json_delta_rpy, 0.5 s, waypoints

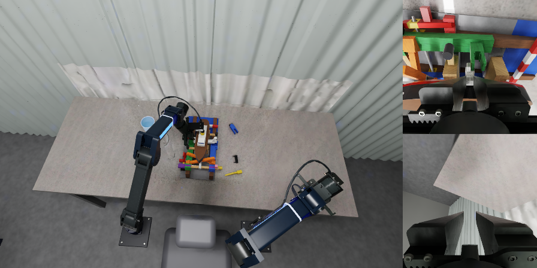R 141 -467 315, 32 -51 -80, 84 55 -2, 19. L 453 41 129, -7 -44 -89, 100 1 -8, 12. Camera -82 -27 1173, 47 2 -88, 4 -100 0

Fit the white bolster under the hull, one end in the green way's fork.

{"right": {"position": {"x": 0.0, "y": 0.0, "z": -0.1}, "rotation": {"roll": 0.1, "pitch": 0.0, "yaw": 0.0}, "grip": 0.24}, "left": {"position": {"x": 13.2, "y": 1.3, "z": -5.9}, "rotation": {"roll": 0.5, "pitch": 1.4, "yaw": -3.1}, "grip": 0.00}}
